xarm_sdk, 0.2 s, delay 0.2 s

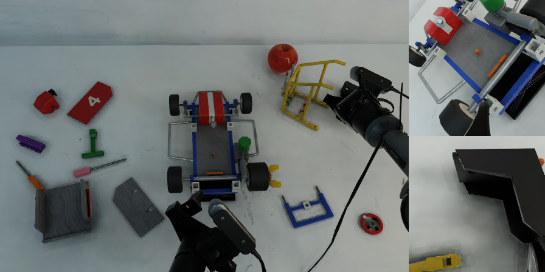R 567 -343 24, 48 -38 -79, -63 -78 0, 12. L 291 9 124, 81 -22 -55, -55 -64 -55, 70. Camera 97 23 684, 53 0 -85, -1 -100 0
right.set_servo_cartesian([567.1, -343.3, 23.7, -179.8, -37.8, -39.0])
right.set_gripper_position(105)
left.set_servo_cartesian([291.5, 8.7, 124.3, -135.0, -39.5, -73.1])
left.set_gripper_position(592)

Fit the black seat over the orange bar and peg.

right.set_servo_cartesian([568.5, -343.5, 43.9, -180.0, -38.2, -38.6])
right.set_gripper_position(0)
left.set_servo_cartesian([291.6, 8.6, 124.1, -135.1, -39.5, -73.0])
left.set_gripper_position(599)
